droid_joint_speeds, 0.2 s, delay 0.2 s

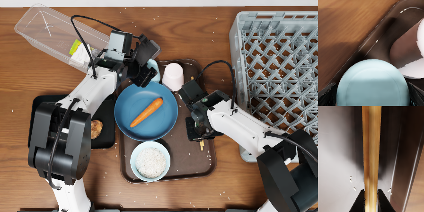R joints 34 105 62 -50 1 26, 256 -94 32, -2 -3 -100, 10 -99 3, 10. L joints -15 116 78 -19 21 25, 465 74 81, 42 -46 -78, -73 -69 1, 61. Camera 49 30 889, 33 1 -94, 0 -100 -1

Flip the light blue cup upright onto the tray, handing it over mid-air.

[0.28, -0.23, -0.27, 0.02, 0.00, 0.25, 1.00, 0.00, 0.00, 0.00, 0.00, 0.00, 0.00, 0.79]
